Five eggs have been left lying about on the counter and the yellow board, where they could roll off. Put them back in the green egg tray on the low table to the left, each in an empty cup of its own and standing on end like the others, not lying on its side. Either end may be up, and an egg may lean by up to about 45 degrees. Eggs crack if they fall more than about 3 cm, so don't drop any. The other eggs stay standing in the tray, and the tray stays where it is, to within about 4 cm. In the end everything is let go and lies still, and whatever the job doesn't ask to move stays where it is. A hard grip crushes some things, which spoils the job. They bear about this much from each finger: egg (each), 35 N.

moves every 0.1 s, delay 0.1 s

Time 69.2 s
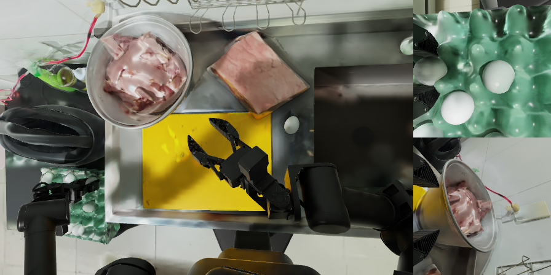C599 R478672260441542569580538546061e591671189 L345748205505599512400505506041e383640145

R611580514472541495500e528490446
R604574494474535493500e525487454
R589560483478529492500e520486464
R567543480484522494500e514488474
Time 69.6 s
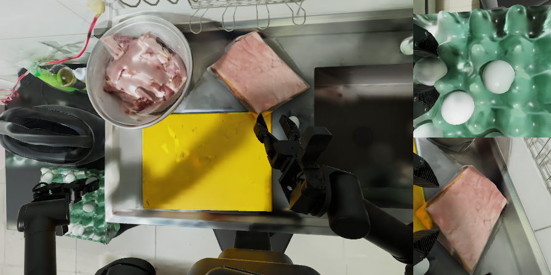C599 R516698262480569569592538490061e600668172 L345748205505599512400505506041e383640145

R539525485490512497500e508492484
R516511493496504498500e503497493
R504502499
hold
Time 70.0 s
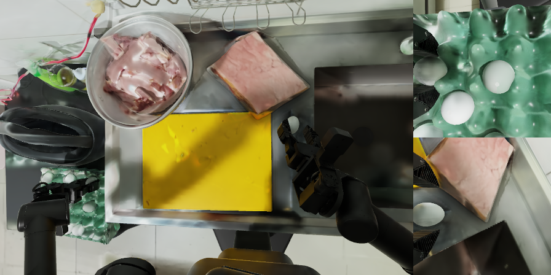C599 R530707258494577563591531471061e603665166 L345748205505599512400505506041e383640145

hold
hold
R499512502e498502499
R498535507499499500500e495504498
R497541506499498500500e494504498
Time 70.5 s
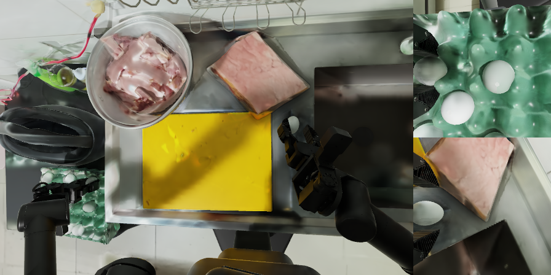C599 R530711258493577563591531472061e603665166 L345748205505599512400505506041e383640145

R499523502e497502498
R499505500
hold
hold
